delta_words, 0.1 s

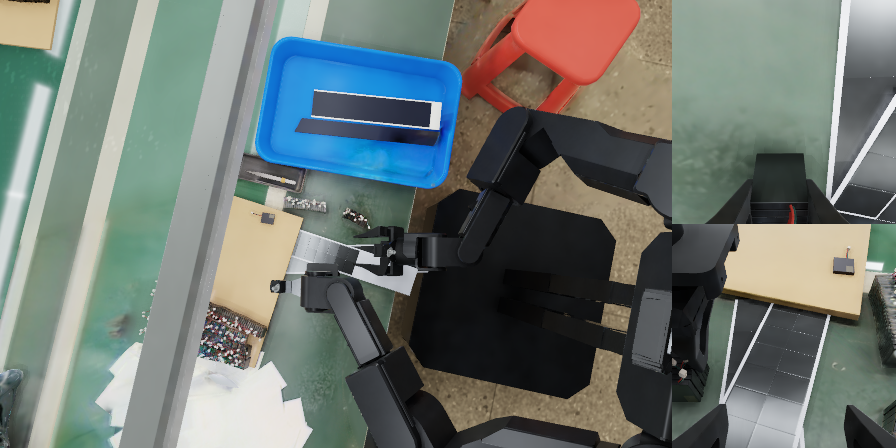R 46 1061 3, -90 44 2, 2 1 100, 55. L -25 1104 -75, 10 100 0, 3 0 100, 23. Camera 1133, 0 100 6, 100 0 0

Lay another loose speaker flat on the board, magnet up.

R left 2 down 21 near 51 tipleft 4 open 1 L tipaway 0 close 4
